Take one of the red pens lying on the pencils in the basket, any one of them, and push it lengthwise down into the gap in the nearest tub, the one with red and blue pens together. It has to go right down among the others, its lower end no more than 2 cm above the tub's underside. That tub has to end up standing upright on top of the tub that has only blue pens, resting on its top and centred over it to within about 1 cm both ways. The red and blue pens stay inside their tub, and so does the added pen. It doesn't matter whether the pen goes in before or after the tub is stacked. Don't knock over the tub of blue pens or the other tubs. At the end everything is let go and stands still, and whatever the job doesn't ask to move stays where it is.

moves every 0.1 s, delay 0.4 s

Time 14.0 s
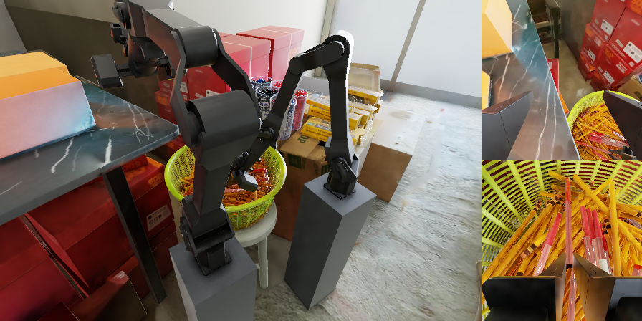C536 R488637401442581488470492595006 L438554403459565565585502552086

hold
hold
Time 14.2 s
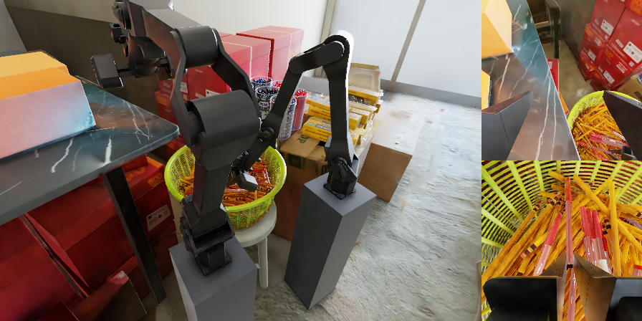C536 R488637402442581488470493595005 L438554403459565565585502552086

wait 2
R502483502
R503466504500501500500
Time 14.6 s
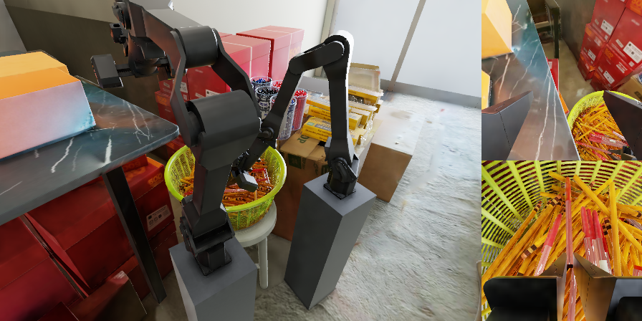C536 R488637401442581488469492595005 L438554403459565565585502552086

R508458512505501501500
R511457518509499502500
R518458527515497501500
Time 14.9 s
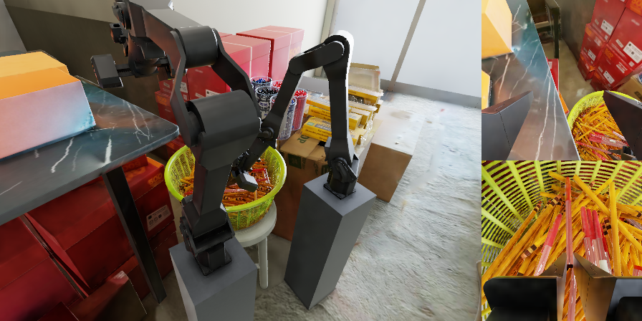C536 R488635402442580488470492595005 L438554403459565565585502552086

R522457533519496500500
R525458536520496498500
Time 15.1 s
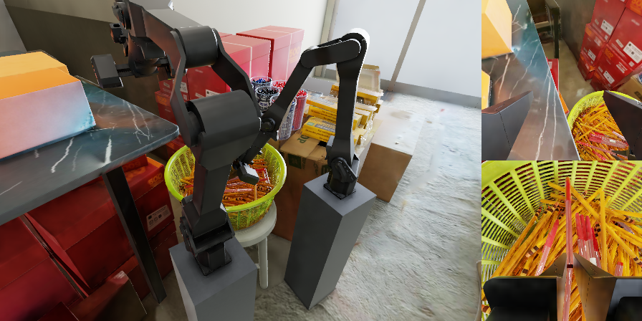C536 R489627403442581490471491595005 L438554403459565565585502552086

R526458536520497497500
R525457537520497496500
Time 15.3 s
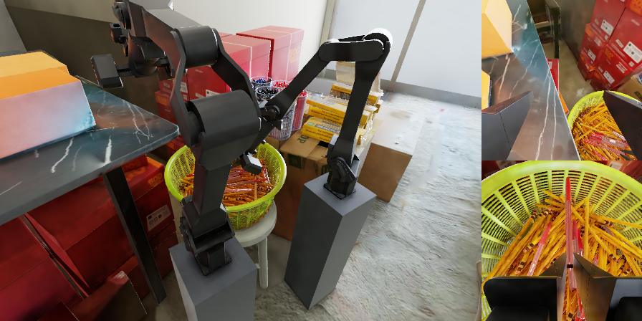C536 R492618408441580496469482593005 L438554403459565565585502552086

R525458536519496495500
R525458536518496494500
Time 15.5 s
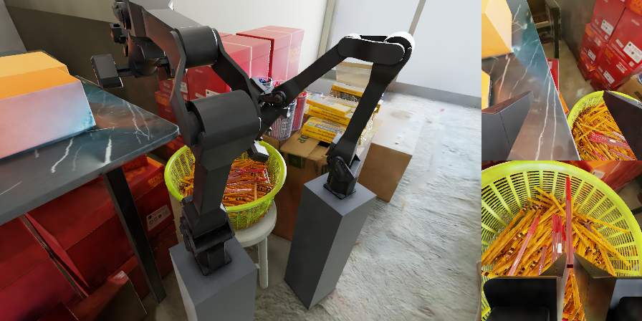C536 R497610416442581506466469589005 L438554403459565565585502552086

R526458537519497492500
R526457537518497491500
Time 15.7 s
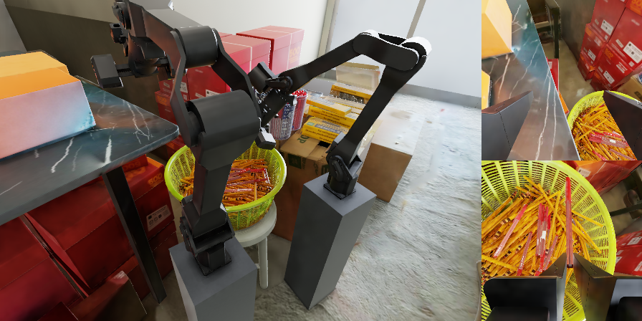C536 R501602423443581516463458583005 L438554403459565565585502552086

R526457537517497490500
R526457537517496489500
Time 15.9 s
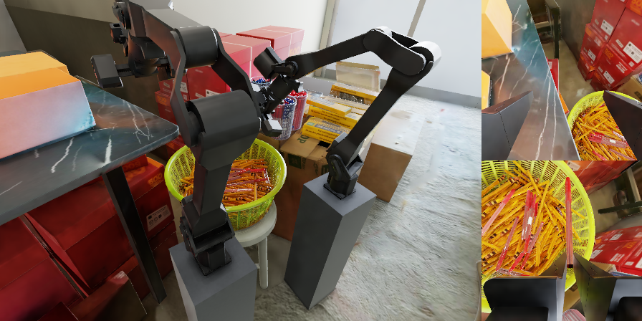C536 R506593431445580524459450576005 L438554403459565565585502552086

R526458536516495487500
R526458537515495486500
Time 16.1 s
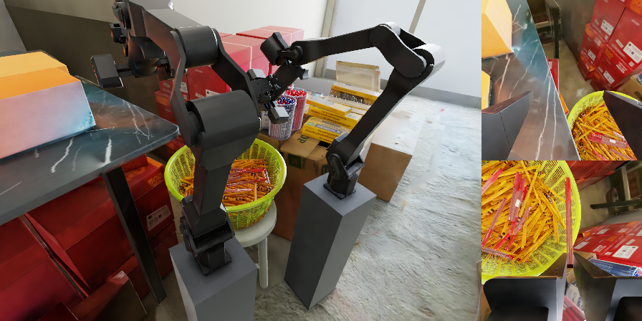C536 R511585439450580533454443568005 L438554403459565565585502552086

R525458536514495485500
R523462533513494485500
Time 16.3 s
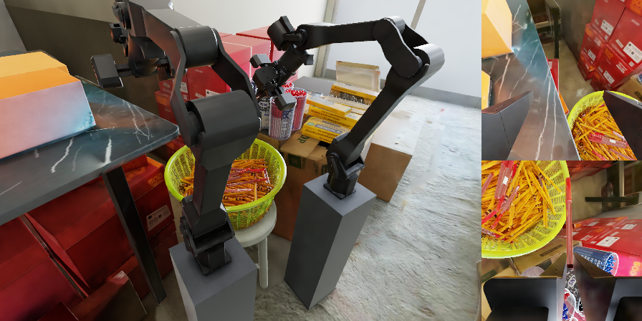C536 R517574448455579543446438558005 L438554403459565565585502552086

R522465530513494485500
R517471524512492484500
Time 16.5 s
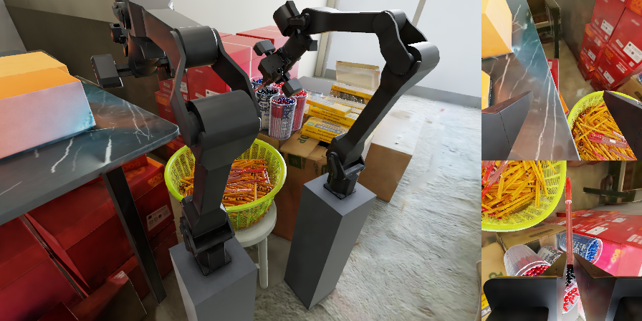C536 R521568454459578547440438551005 L438554403459565565585502552086

R514474520510491484500
R508487511509489485500
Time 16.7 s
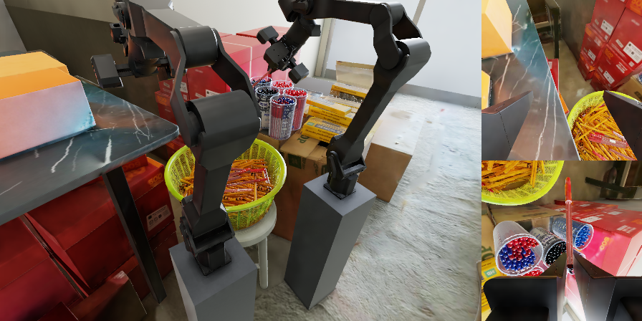C536 R526560461466577553432440543005 L438554403459565565585502552086

R504495504509488486500
R500501500508487486500
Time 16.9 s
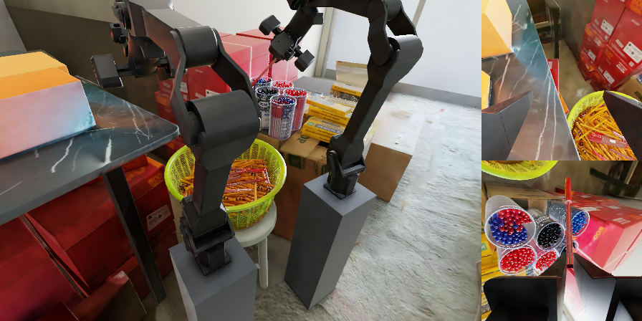C536 R529554466470576558424444534005 L438554403459565565585502552086

R500499500508488486500
R500500500508487485500
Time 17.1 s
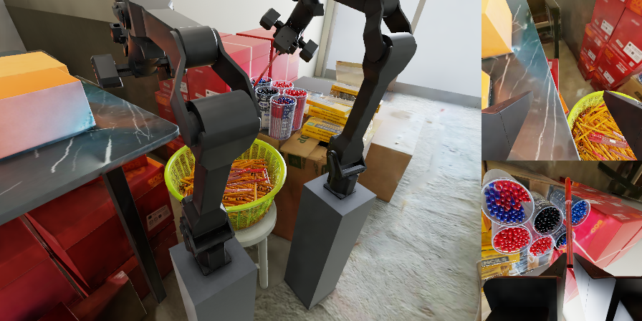C536 R531550469474575560417451525005 L438554403459565565585502552086

R501500500508487485500
R500500500507488485500
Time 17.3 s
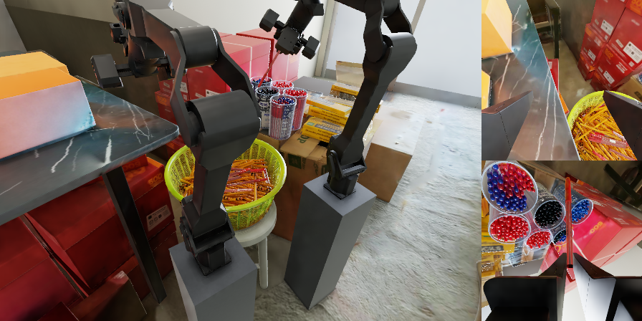C536 R531551469475574562411458514005 L438554403459565565585502552086

R500500500507488485500
R500501500507488485500
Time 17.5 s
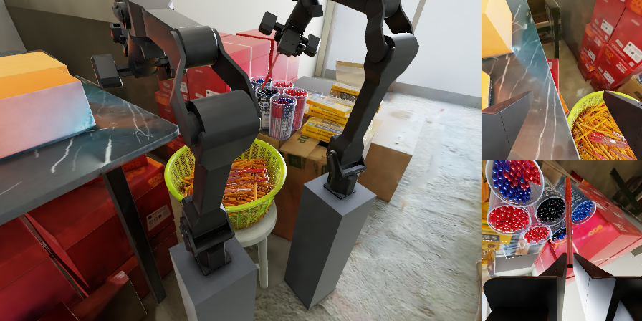C536 R531551469476573564406466504005 L438554403459565565585502552086

R501501500507488484500
R500500500506491487500
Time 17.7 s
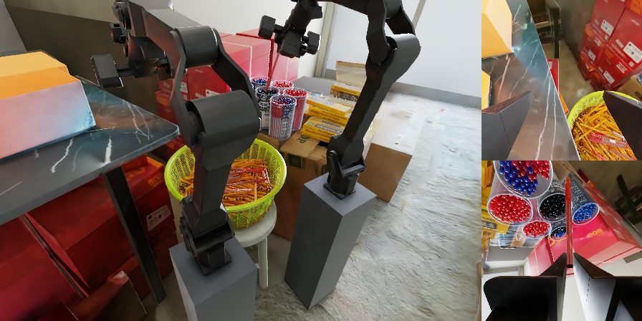C536 R531551469478572566403476493005 L438554403459565565585502552086

R500499500505493490500
R500500500502496495500
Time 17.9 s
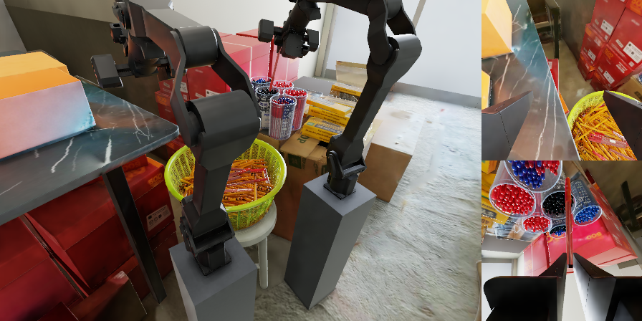C536 R531551469479571568402487484005 L438554403459565565585502552086

hold
hold
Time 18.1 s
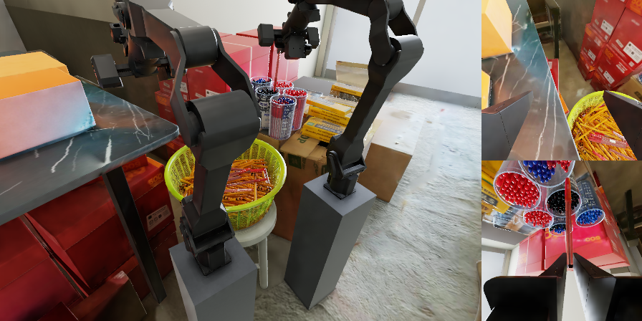C536 R531551469481569569403497476005 L438554403459565565585502552086

hold
hold
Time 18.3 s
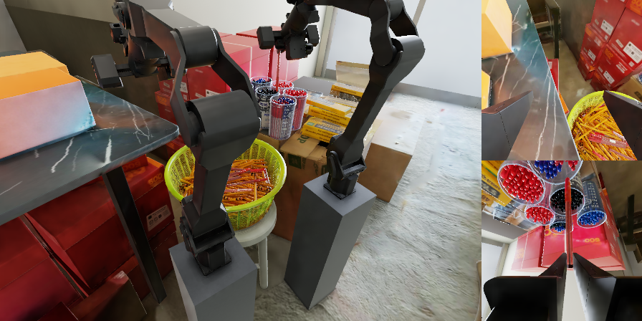C536 R531551469481569570404502473005 L438554403459565565585502552086

R500505500501500501500
R500508500503500502500
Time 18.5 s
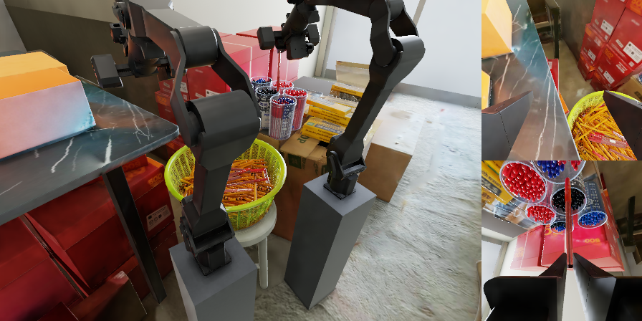C536 R532551469482569570404502473005 L438554403459565565585502552086

R500509500504500502500
R501507500504500502500
R501508500
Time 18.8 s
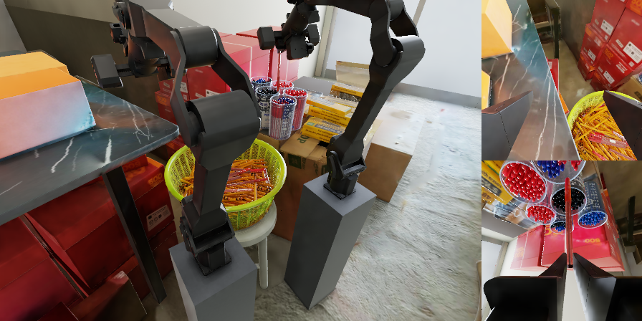C536 R532551469481568571404502473005 L438554403459565565585502552086

R500508500
R499509500
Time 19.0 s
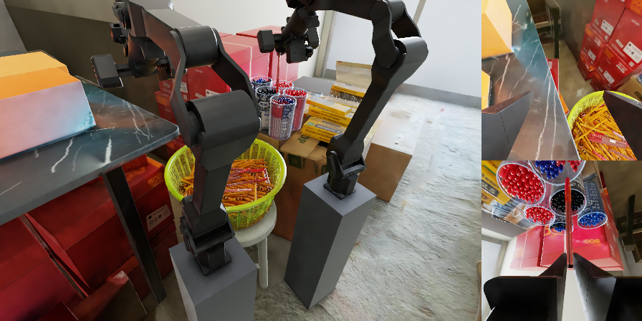C536 R531553469480566572404501473005 L438554403459565565585502552086

R499510500
R500509500
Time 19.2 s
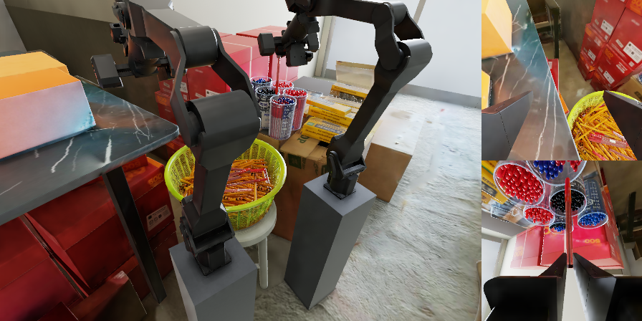C536 R532555469480565574404501473005 L438554403459565565585502552086

R500509500
R500509500
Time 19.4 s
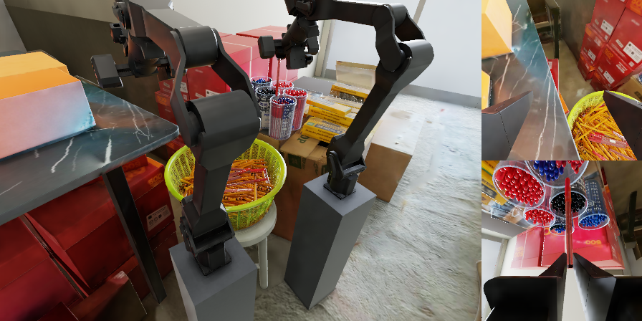C536 R532557469480565573404501473005 L438554403459565565585502552086

R500509500
R500509500
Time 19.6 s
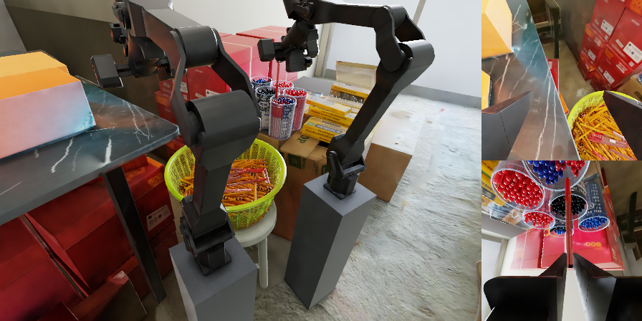C536 R532560469480565573404501473005 L438554403459565564585502552086

R500509500
R499509500
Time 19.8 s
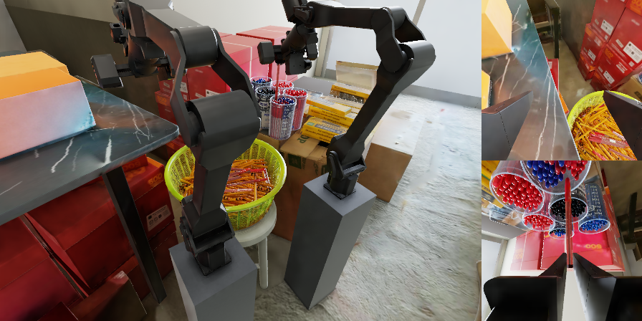C536 R532561469480565573404501473005 L438554403459565564585502552086

R500509500
R500509500
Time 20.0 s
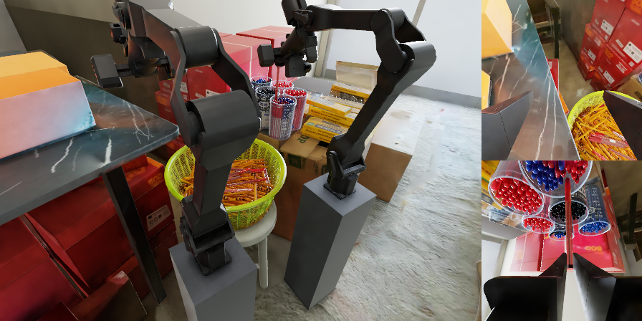C536 R532563469480565573404501473005 L438554403459565564585502552086

R500509500
R500509501
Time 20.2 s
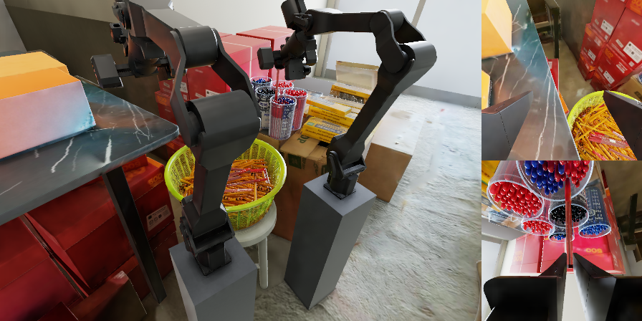C536 R532565469480565573404501473005 L438554403459565564585502552086

R500510501
R500510500
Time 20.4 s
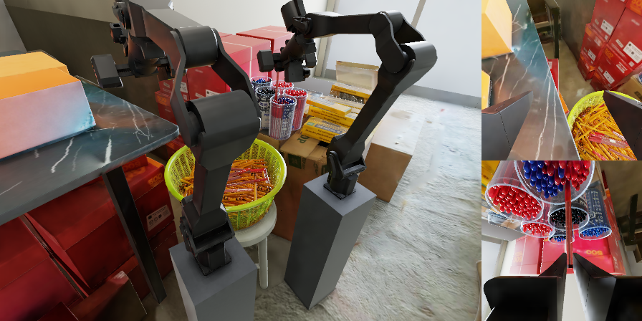C536 R532567469480565573404501473005 L438554403459565564585502552086

R500510500
R500509500
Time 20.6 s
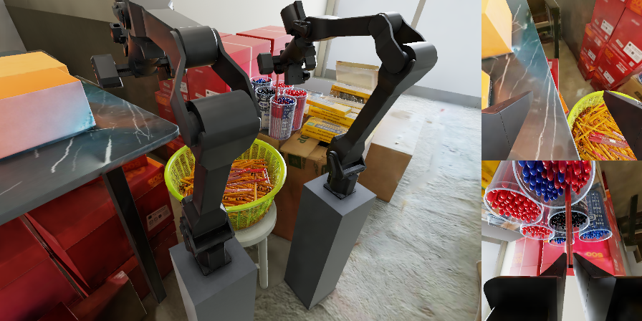C536 R532569469480565574404501473005 L438554403459565564585502552086

R500509500
R500509500
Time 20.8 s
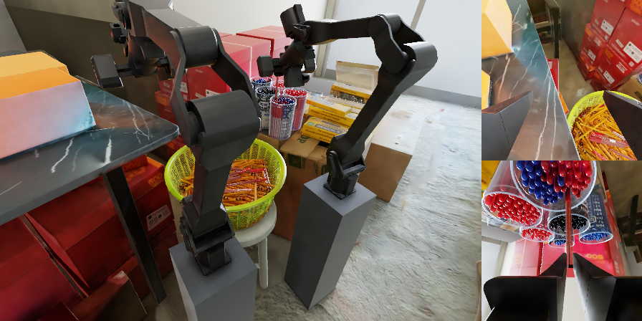C536 R532571469480565573404501473005 L438554403459565564585502552086

R500509500
R500509501
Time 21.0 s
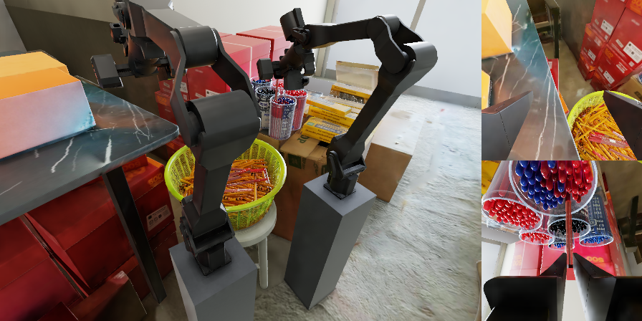C536 R532573469480565574404501473005 L438554403459565564585502552086

R499509500
R499509500
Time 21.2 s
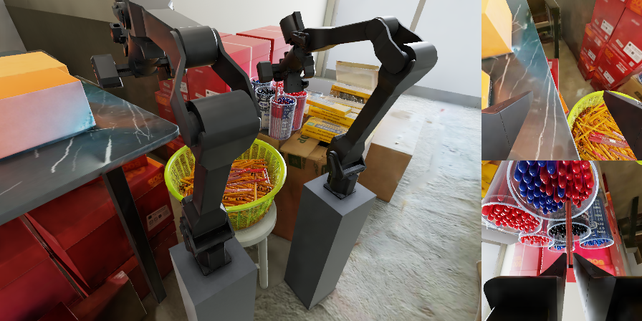C536 R532575469480565574404501473005 L438554403459565564585502552086

R500508500
R500508501
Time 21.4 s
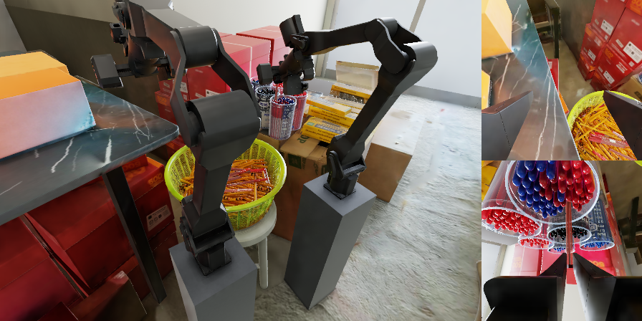C536 R532577469480565574404500473005 L438554403459565564585502552086

R500507501
R499506500
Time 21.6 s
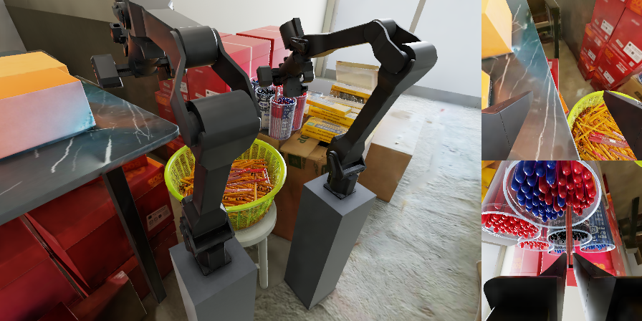C536 R532578469480565574404500473005 L438554403459565564585502552086

R500505500
R500505500
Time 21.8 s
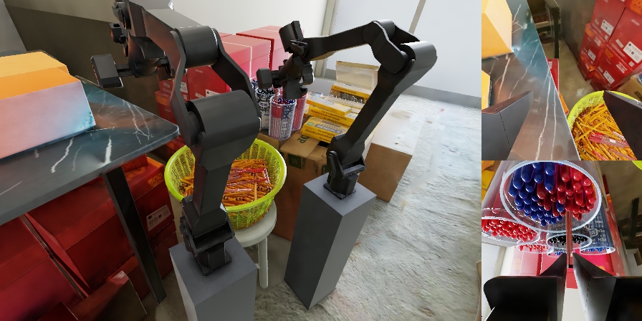C536 R532580469480565574404500473005 L438554403459565564585502552086

R500505500
R500505500
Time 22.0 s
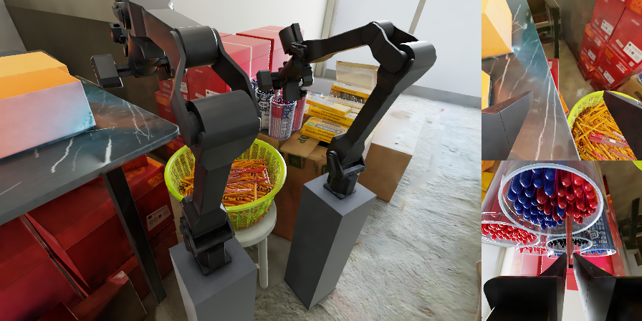C536 R532581469480565574404500473005 L438554403459565564585502552086

R500505500
R500505501
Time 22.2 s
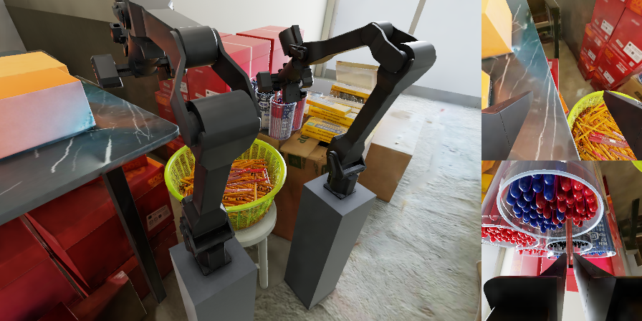C536 R532582469480565574404500473005 L438554403459565564585502552086

R499504500
R500504500
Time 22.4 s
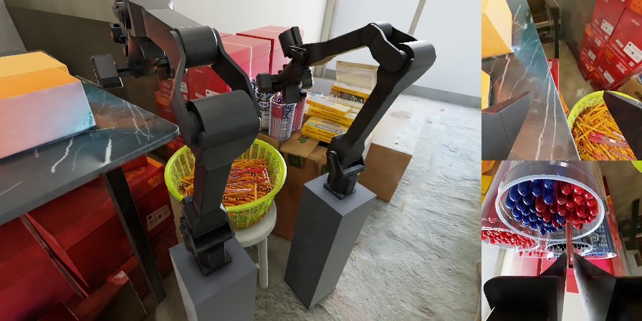C536 R532583469480565574404500473005 L438554403459565564585502552086

R499504500
R500505500
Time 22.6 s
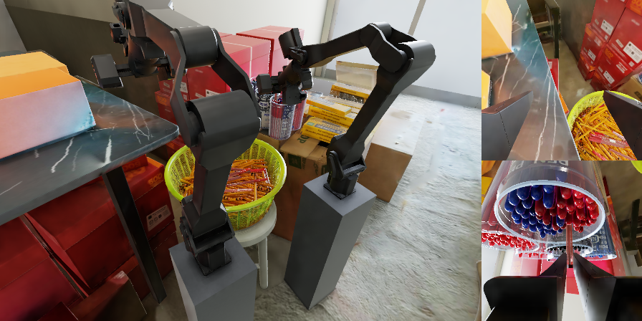C536 R532584469480565574404500473005 L438554403459565564585502552086

R500505500
R500503501
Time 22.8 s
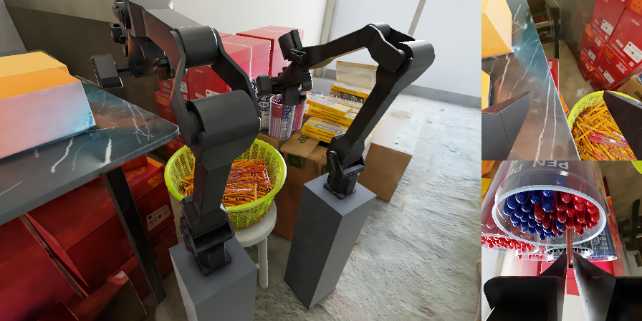C536 R532585469480565574404500473005 L438554403459565564585502552086

hold
hold
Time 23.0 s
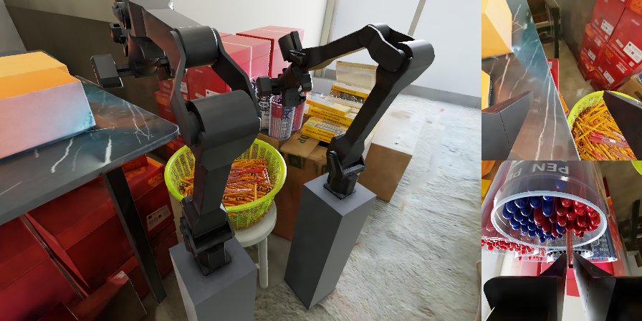C536 R532586469480565574404500473005 L438554403459565564585502552086

hold
hold
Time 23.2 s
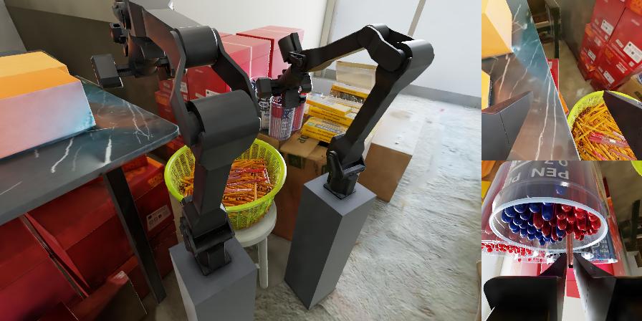C536 R532587469480565574404500473005 L438554403459565564585502552086

hold
hold
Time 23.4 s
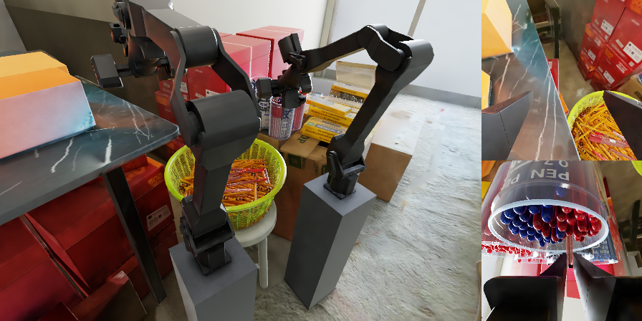C536 R532587469480565574404500473005 L438554403459565564585502552086

R500499500500500500540
R500499500499500500540
R499496500500500500540
R500495500500500500540
R507478500500503499532
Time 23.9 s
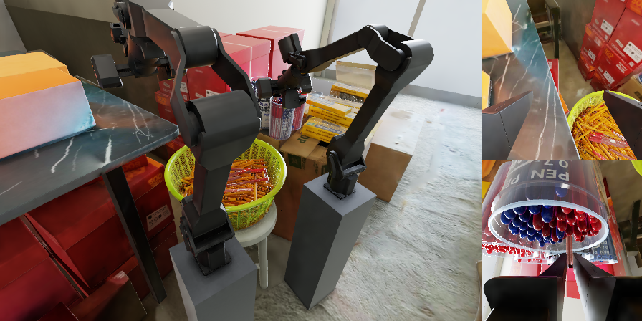C536 R532587469480565574404500473016 L438554403459565564585502552086

R514460500500505500517
R528454499500509500500
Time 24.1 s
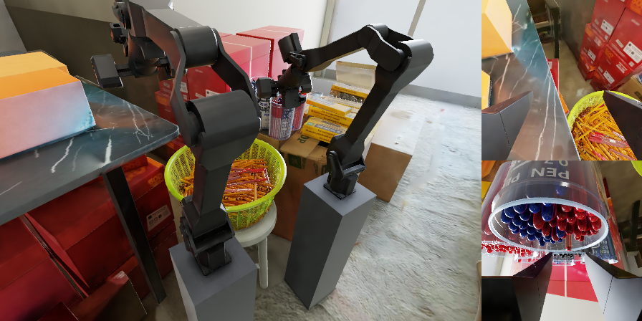C536 R532587469480565573404500473054 L438554403459565564585502552086

R538457498500512500500
R544459498500515500500
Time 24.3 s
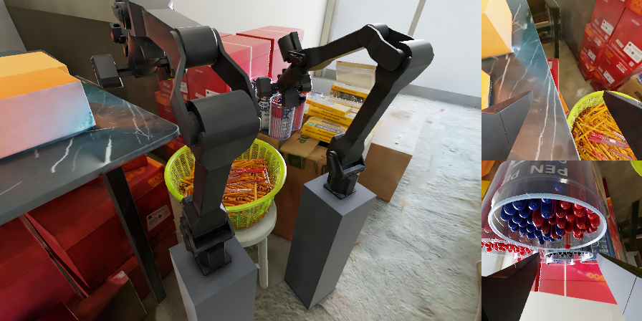C536 R532584469480565573404501474085 L438554403459565564585502552086

R547459498500516500500
R547460497500516500500
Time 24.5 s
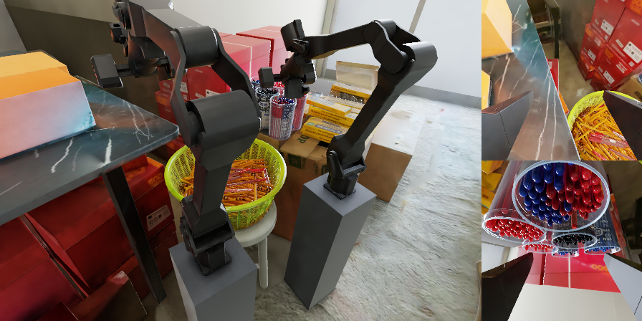C536 R537574469484565574402501479086 L438554403459565564585502552086

R547460497500515500500
R547460498500515500500
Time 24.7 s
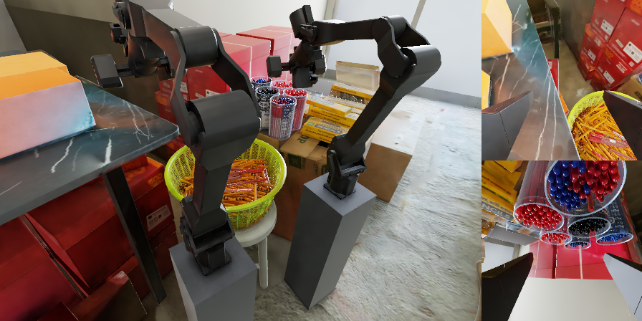C536 R545566469492565575401501489086 L438554403459565564585502552086

R547460498500516500500
R547460497499516500500
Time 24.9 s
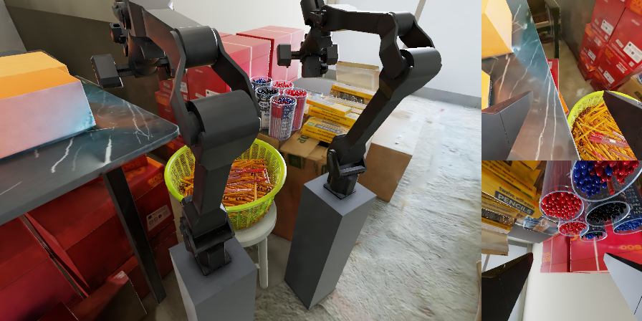C536 R555558469501565576400501500086 L438554403459565564585502552086

R547460497499516500500
R528476498500509500500
